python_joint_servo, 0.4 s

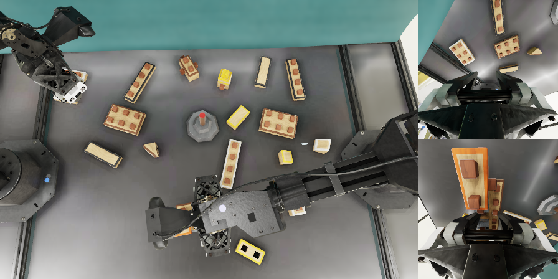R joints 13 25 -3 -2 69 7, -98 -20 69, 4 0 -100, 99 13 4, 45. L joints 47 -19 37 1 70 -2, 182 297 146, 2 -1 -100, -65 -76 -1, 50. Camera -120 -7 704, 29 -2 -96, -3 -100 1
right.servo_j([0.235, 0.439, -0.052, -0.038, 1.199, 0.120])
right.gripper.move(0.045)
left.servo_j([0.821, -0.328, 0.646, 0.009, 1.230, -0.037])
left.gripper.move(0.050)

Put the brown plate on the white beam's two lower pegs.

right.servo_j([0.194, 0.140, 0.247, -0.224, 1.128, 0.548])
right.gripper.move(0.000)
